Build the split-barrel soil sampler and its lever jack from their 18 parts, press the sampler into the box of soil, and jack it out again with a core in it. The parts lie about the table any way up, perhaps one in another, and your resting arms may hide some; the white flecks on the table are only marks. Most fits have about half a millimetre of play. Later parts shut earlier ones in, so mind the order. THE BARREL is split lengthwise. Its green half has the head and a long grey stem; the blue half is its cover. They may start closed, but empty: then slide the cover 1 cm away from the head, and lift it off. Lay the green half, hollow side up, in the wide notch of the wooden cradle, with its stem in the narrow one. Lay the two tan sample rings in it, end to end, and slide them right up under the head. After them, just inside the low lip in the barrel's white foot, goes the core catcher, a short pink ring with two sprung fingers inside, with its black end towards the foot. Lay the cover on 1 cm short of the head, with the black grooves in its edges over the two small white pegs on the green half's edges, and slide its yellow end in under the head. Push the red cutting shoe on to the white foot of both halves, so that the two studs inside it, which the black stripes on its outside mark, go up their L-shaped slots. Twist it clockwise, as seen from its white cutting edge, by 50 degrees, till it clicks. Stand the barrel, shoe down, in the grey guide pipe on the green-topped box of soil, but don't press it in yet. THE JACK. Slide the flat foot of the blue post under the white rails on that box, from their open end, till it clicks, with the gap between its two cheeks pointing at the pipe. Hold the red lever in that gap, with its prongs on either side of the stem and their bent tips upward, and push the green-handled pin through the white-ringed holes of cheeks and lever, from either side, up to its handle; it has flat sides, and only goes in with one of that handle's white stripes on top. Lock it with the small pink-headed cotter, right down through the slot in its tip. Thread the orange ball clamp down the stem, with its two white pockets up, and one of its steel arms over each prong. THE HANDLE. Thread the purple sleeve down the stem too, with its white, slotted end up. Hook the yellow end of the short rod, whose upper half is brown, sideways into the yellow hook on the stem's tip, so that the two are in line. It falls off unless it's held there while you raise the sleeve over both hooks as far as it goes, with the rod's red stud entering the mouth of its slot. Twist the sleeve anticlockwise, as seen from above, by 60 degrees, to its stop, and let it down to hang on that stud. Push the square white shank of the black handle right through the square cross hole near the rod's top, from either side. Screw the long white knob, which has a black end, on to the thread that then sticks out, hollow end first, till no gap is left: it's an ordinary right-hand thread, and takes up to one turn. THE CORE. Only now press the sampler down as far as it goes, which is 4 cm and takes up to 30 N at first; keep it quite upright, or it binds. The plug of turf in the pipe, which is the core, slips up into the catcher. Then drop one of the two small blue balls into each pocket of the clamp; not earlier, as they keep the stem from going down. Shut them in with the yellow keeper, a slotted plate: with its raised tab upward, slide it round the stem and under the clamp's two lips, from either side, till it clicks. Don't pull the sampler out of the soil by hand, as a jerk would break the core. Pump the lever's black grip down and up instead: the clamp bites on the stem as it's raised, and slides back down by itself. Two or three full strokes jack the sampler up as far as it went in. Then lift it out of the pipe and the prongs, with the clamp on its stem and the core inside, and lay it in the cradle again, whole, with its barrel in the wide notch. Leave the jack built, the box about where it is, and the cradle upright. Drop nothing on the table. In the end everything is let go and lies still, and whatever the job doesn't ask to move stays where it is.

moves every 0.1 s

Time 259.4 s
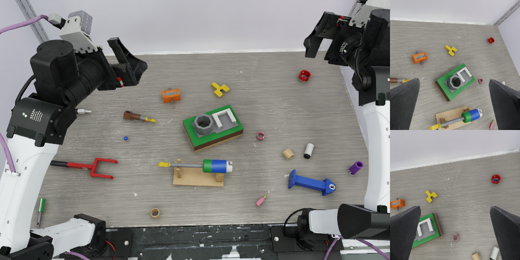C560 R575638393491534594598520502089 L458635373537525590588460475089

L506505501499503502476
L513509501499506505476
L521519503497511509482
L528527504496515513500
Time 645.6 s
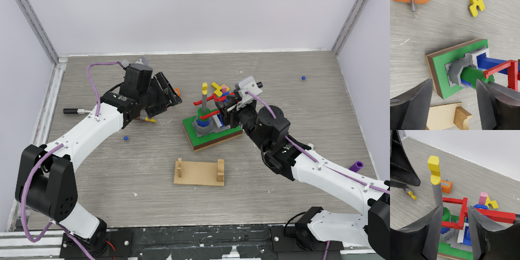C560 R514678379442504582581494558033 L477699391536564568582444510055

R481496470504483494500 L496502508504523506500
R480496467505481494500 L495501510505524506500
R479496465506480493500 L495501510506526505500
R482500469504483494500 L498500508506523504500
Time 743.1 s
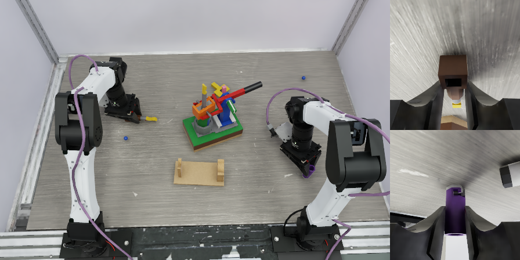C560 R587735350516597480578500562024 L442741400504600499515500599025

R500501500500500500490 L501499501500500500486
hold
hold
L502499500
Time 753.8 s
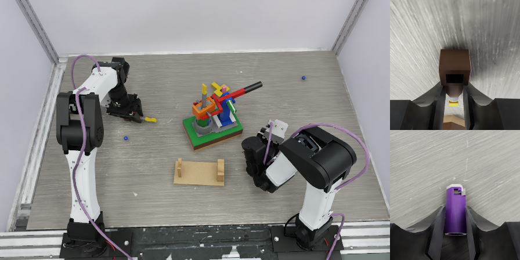C560 R563737382544526586589499455035 L443741400504600500515500599020

R499501500500500499519
hold
hold
R500498500
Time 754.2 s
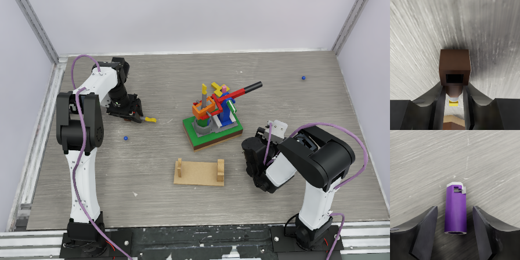C560 R563738381544526586589499455045 L443741400504600500515500599020

R500498500
R500498500
R500498500
R501498500
R501498500
R501498500
hold
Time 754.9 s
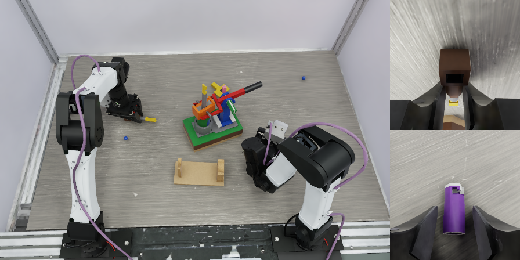C560 R563738381545526586589499454045 L443741400504600500515500599020

hold
hold
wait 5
R497497498 L499493503501500499490
R496495494 L498485507502499499490
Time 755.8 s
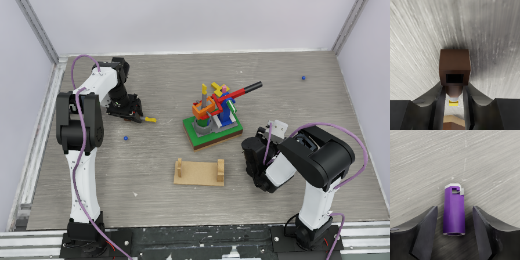C560 R563738381545525586589498454045 L443741400504600499515500599020

R494493489 L502476506502500499490
R494490486501501500500 L506466506503502498490
R494489486 L511458504504505496490
R494490486501502501500 L514451501505508494490
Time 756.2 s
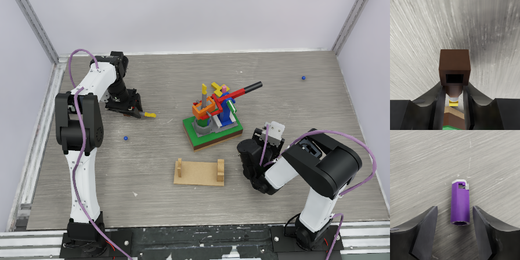C560 R560734378543524587590499456045 L444734402504600502515498599020

R495492488 L516450500506510493490
R493493488500501502500 L521447499508514492490
R491495486499500502500 L525448497509517491490
R493497486 L524457497508516492490
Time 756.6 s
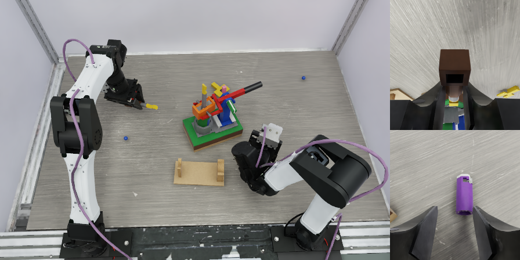C560 R556732375542524588590501457045 L448721403510599508525490596020

R493499484490498503500 L525462494509518492490
R494501482482497503500 L525466492509519492490
R500501479476496503500 L527465492511522491490
R505506474471496503500 L528464492513523490490
